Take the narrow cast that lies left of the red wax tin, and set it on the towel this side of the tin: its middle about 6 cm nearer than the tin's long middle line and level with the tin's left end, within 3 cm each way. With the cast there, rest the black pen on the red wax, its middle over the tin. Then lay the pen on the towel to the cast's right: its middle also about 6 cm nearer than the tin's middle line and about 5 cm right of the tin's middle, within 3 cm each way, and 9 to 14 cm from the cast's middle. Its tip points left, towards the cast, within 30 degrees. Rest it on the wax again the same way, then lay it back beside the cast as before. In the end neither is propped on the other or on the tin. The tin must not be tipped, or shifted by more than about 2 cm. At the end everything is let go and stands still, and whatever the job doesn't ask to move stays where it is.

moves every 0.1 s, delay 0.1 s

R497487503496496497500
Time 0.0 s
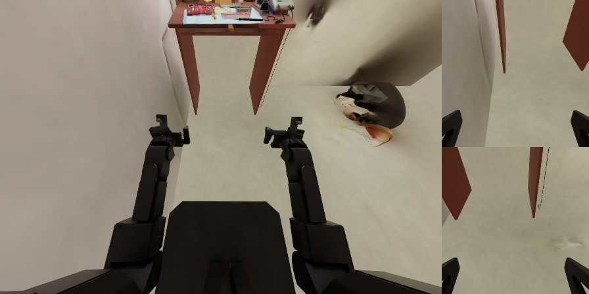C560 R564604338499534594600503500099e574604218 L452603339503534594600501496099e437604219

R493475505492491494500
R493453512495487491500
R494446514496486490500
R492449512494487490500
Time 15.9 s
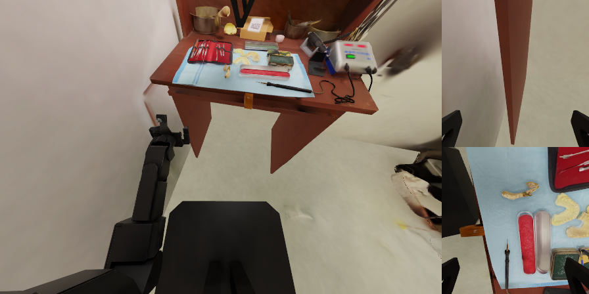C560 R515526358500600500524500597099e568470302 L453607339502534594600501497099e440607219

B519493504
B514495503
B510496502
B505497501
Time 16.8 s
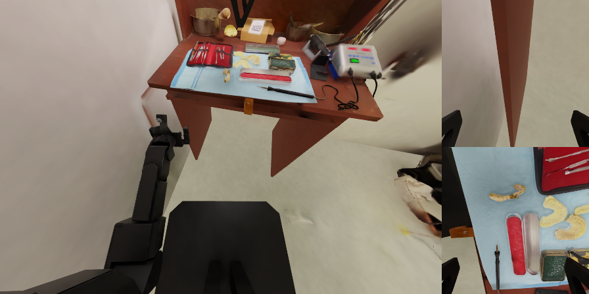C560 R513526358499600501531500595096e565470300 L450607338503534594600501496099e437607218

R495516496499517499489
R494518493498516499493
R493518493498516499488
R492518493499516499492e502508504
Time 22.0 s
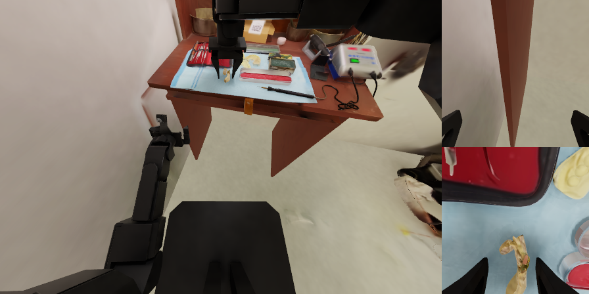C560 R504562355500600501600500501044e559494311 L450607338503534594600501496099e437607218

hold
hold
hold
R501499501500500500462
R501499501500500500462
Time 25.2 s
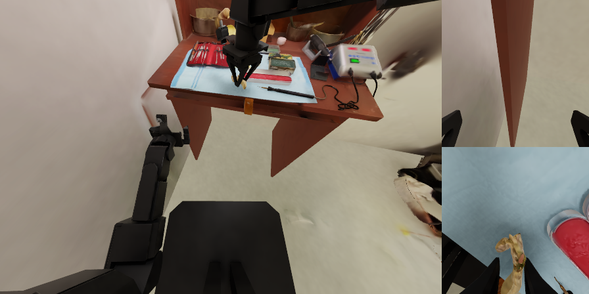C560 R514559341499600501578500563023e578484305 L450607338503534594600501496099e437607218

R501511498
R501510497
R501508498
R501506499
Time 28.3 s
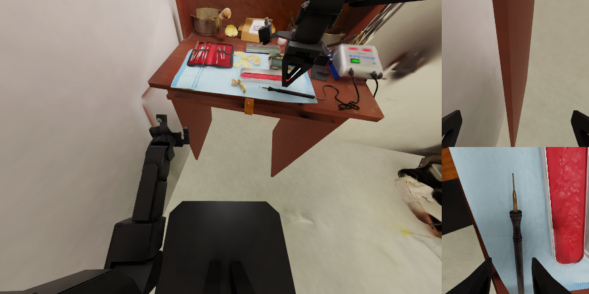C560 R547554335500600499534501594037e605481290 L450607338503534594600501496099e437607218

R512492503502499500500
R511494503502499501500
R512494503502500501500
R510494503501499501500
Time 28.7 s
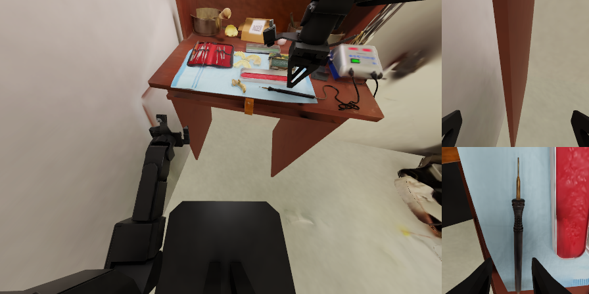C560 R549554334501600499530501595037e606480289 L450607338503534594600501496099e437607218

R507494503
R505494506502502501500
R504494506502502501500
R505494505502503501500
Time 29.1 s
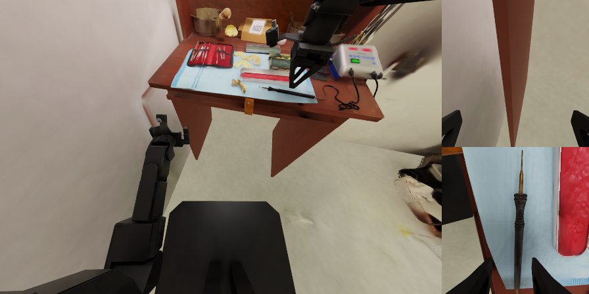C560 R550554334500600498528502596037e607480288 L450607338503534594600501496099e437607218

R504494505502503501500
R504494505
R502494504
R501495503
R501497502
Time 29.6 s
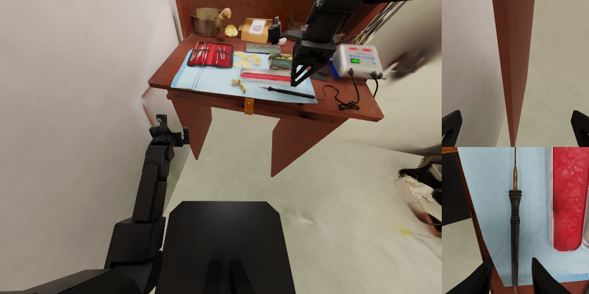C560 R551552335500600500529500596037e608480287 L450607338503534594600501496099e437607218

hold
hold
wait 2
R501508500
R502516500
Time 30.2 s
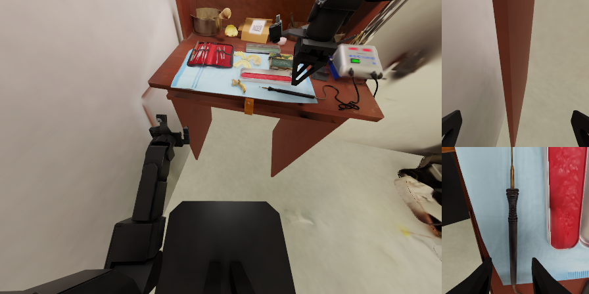C560 R552552335499600501530499595037e608480287 L450607338503534594600501496099e437607218

R502516498
R501519495
R500520495
R501520494497499499500
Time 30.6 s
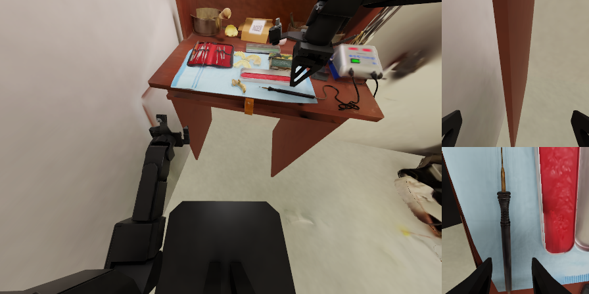C560 R552555337499600503531498595037e608481287 L450607338503534594600501496099e437607218

R501518494497499499500
R500515495
R500515495
R500516495
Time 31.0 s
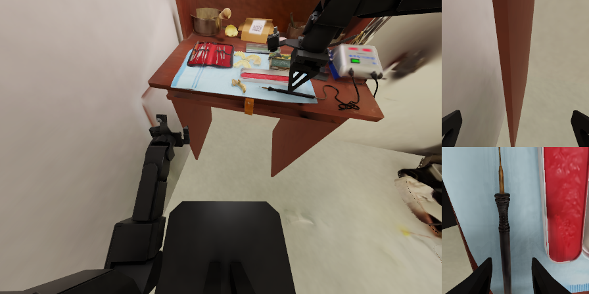C560 R552558337499600502531498595037e609483288 L450607338503534594600501496099e437607218

R500518494e502514505
R499514494e502512504
R497510494
R497504495
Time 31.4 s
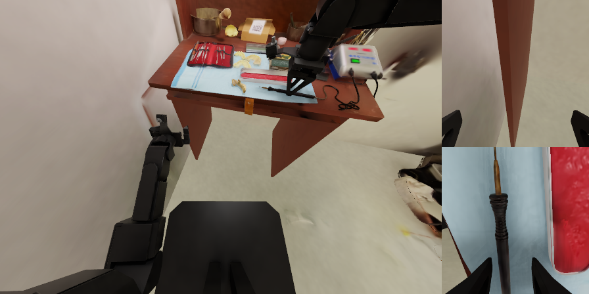C560 R553562336500600501531499595037e609485289 L450607338503534594600501496099e437607218

R497504495
R497504495
R497504495
R498504496
R499504497
R499502499
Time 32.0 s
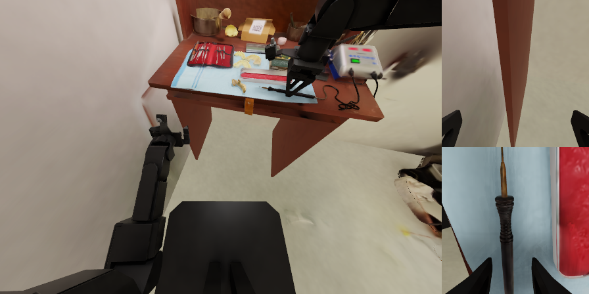C560 R552562336499600500530500595037e609486289 L450607338503534594600501496099e437607218

hold
hold
hold
R500500500500500500469
R500500500500500500469
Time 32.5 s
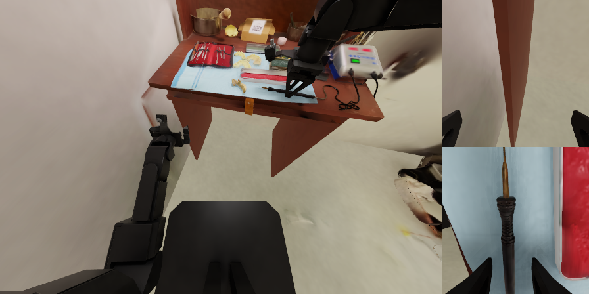C560 R552563335499600500530500595022e609486290 L450607338503534594600501496099e437607218

R500500500500500500483
hold
hold
hold
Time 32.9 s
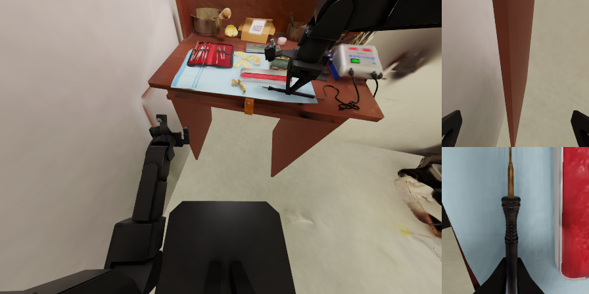C560 R552562335499600500530500595009e609486289 L450607338503534594600501496099e437607218

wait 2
R500492500
R500483500
R493476509501499500500
R488469520502498501500
R483477532502498501500
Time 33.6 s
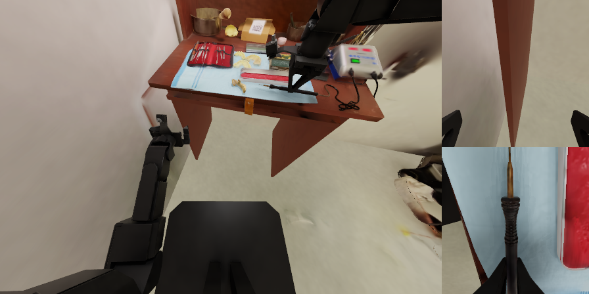C560 R552557336500600497528503596009e607485290 L451607338503534594600501496099e437607218

R479487535503497500500
R481495531
R487499520501500500500e477495512
R490503515500500500500e480497510
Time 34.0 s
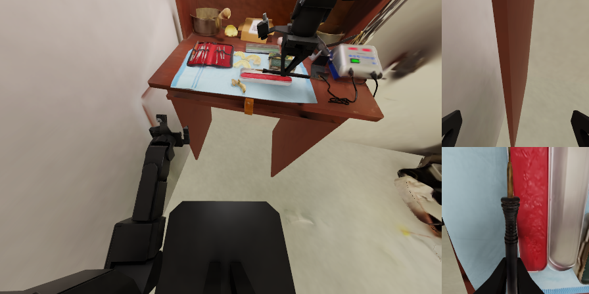C560 R546554346499600500525500597009e600483295 L450607338503534594600501496099e437607218

R493505513
R492504515500500500500
R493505512
R493506510
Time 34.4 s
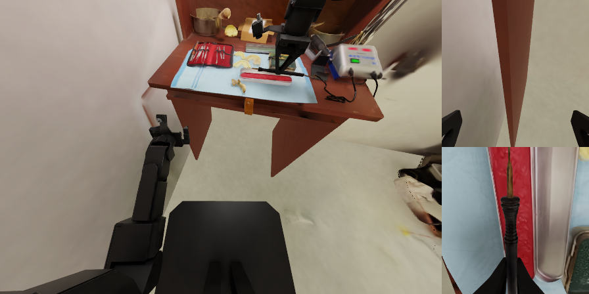C560 R544556350500600500524500597009e596483297 L450607338503534594600501496099e437607218

R494506506
R495506505
R496508503
R496508503
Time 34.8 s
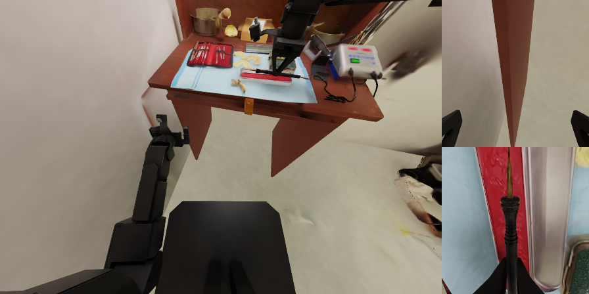C560 R543558351499600500524501597009e594485299 L450607338503534594600501496099e437607218

R496505502
R497502502
R497501503501499499519
R497502503501499499520
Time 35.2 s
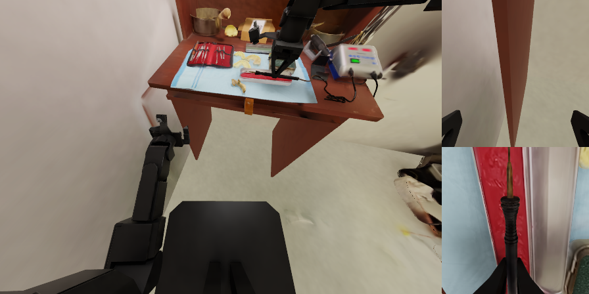C560 R543559351499600500524501597011e594485299 L450607338503534594600501496099e437607218

R497501502500499499514
R497501502
R497501502
hold
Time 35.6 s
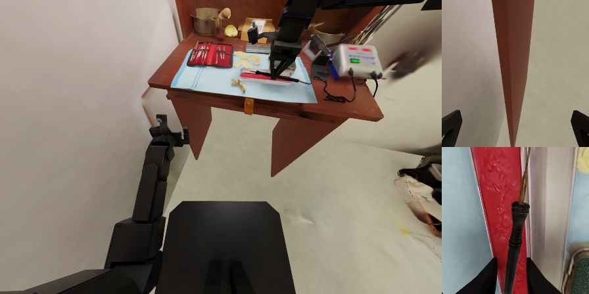C560 R543559352499600500523500597027e593485299 L450607338503534594600501496099e437607218

hold
hold
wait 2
R500500500500500500479
R500500500500500500479
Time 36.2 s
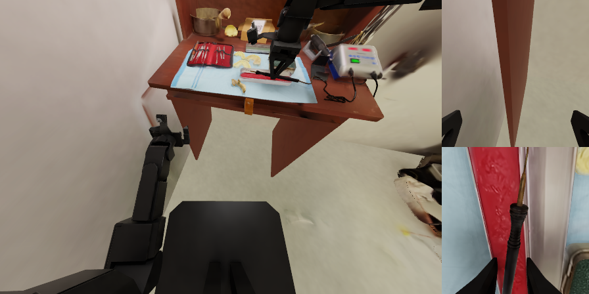C560 R543559352500600500523500597015e593485300 L450607338503534594600501496099e437607218

R500500500500500500490
hold
hold
hold
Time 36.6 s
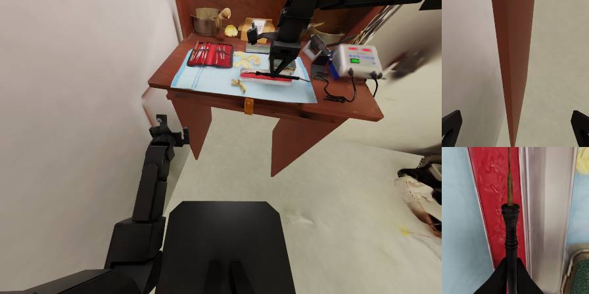C560 R543559352500600500523500597008e593485299 L450607338503534594600501496099e437607218

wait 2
R500492498
R501485497
R504484486
R508483475
R512491465
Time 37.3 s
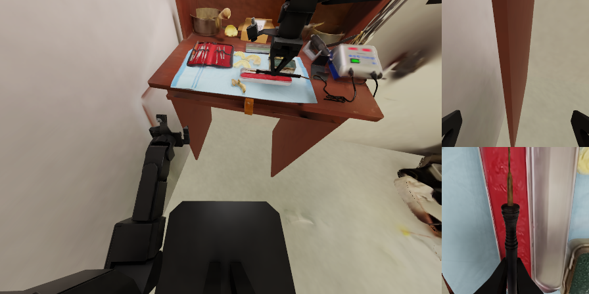C560 R542556349500600500523500597008e594483298 L450607338503534594600501497099e437607218

R516499466
R513503470500498500500
R507500481
R505503489
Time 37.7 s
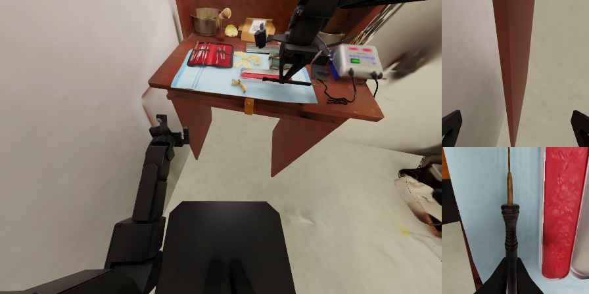C560 R545556337500600499521501598008e601481293 L450607338503534594600501496099e437607218

R506507495
R507510495
R507510495
R506510494
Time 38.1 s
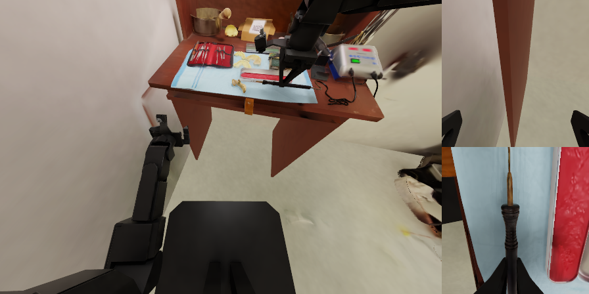C560 R545557337500600501521499598008e602481292 L450607338503534594600501496099e437607218

R506511494
R506510496
R506510497e509512499
R506509497e509511499
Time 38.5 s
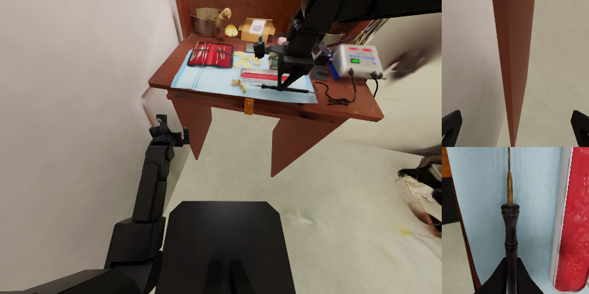C560 R546561336501600501521499598008e603483293 L450607338503534594600501496099e437607218

R504504497
R504500498
R504500498500500501520
R504500497500500501520
